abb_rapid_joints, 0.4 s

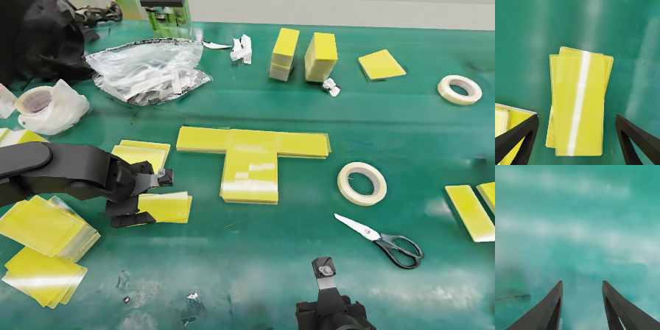R joints 30 22 57 -133 24 -46 83, 198 -107 50, 34 4 -94, 16 -99 1, 41. L joints 39 -63 -75 111 46 -27 -52, 387 236 45, 5 -26 -96, -99 -17 -1, 83. Torso joints 80. Base. Camera 220 25 525, 49 -1 -87, 3 -100 2
T_ROB_R: MoveAbsJ [30.2,22.2,56.6,-133.4,24.3,-46.0,83.4], vmax, fine, tool0;
T_ROB_R: g_MoveTo 41.3;
T_ROB_L: MoveAbsJ [38.9,-62.8,-74.6,111.2,45.8,-27.2,-52.2], vmax, fine, tool0;
T_ROB_L: g_MoveTo 82.7;
Set_torso [80.0];
Set_base [0.0,0.0,0.0];

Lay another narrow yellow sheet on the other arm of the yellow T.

T_ROB_R: g_MoveTo 41.8;
T_ROB_L: MoveAbsJ [37.7,-62.8,-74.6,110.2,44.4,-26.1,-51.6], vmax, fine, tool0;
T_ROB_L: g_MoveTo 83.7;
